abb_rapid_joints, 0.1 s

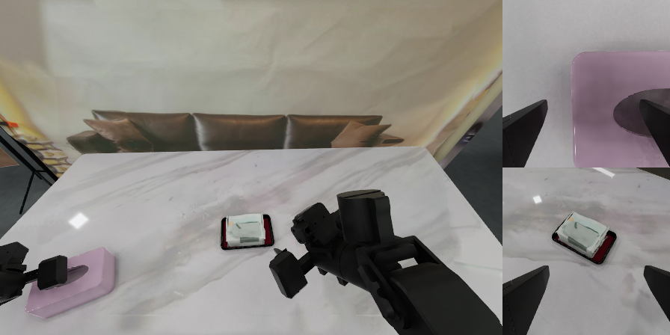R joints 12 78 64 -33 -16 -17, 358 -98 206, 59 41 -70, 57 -82 0, 85. L joints 45 112 82 -44 7 22, 319 510 62, 28 11 -95, 37 -93 0, 85. Camera 157 -10 617, 71 0 -70, -1 -100 -1
T_ROB_R: MoveAbsJ [11.9,77.8,64.3,-33.2,-16.4,-16.7], vmax, fine, tool0;
T_ROB_R: g_MoveTo 85.2;
T_ROB_L: MoveAbsJ [44.8,112.1,82.5,-43.9,6.6,21.9], vmax, fine, tool0;
T_ROB_L: g_MoveTo 85.2;

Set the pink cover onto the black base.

T_ROB_R: g_MoveTo 86.0;
T_ROB_L: MoveAbsJ [44.7,112.1,82.3,-43.8,6.5,21.8], vmax, fine, tool0;
T_ROB_L: g_MoveTo 79.4;
